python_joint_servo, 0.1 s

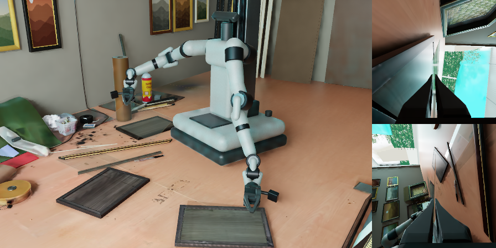R joints 1 74 0 -78 106 67 -44, 399 -386 261, 54 77 -34, -20 -28 -94, 2. L joints -19 16 109 -17 30 19 -43, 333 604 55, 66 71 -24, 17 17 97, 5. Camera 1256 1504 883, -52 -78 -34, -83 56 0
right.servo_j([0.026, 1.293, -0.002, -1.365, 1.844, 1.167, -0.764])
right.gripper.move(0.002)
left.servo_j([-0.333, 0.277, 1.909, -0.304, 0.520, 0.337, -0.753])
left.gripper.move(0.005)

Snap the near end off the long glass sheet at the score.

right.gripper.move(0.000)
left.servo_j([-0.315, 0.285, 1.866, -0.280, 0.563, 0.324, -0.830])
left.gripper.move(0.000)
